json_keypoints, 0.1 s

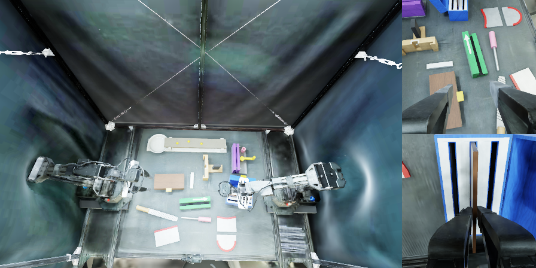R -20 -230 94, 0 0 -100, 99 -12 0, 4. L -12 215 313, -5 -78 -62, -100 7 0, 40. Camera -218 -1 1239, 44 -1 -90, 2 -100 2
{"right": {"points": [-20.2, -230.8, 214.2, -31.5, -228.8, 94.1, -7.9, -231.8, 94.2]}, "left": {"points": [-6.0, 308.8, 387.2, -42.1, 217.0, 312.6, 17.6, 212.9, 312.8]}}

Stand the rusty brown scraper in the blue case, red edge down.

{"right": {"points": [-19.2, -231.0, 203.2, -28.6, -230.8, 83.2, -8.8, -233.3, 83.3]}, "left": {"points": [-6.6, 301.9, 379.8, -42.3, 212.8, 301.8, 17.7, 208.5, 302.3]}}
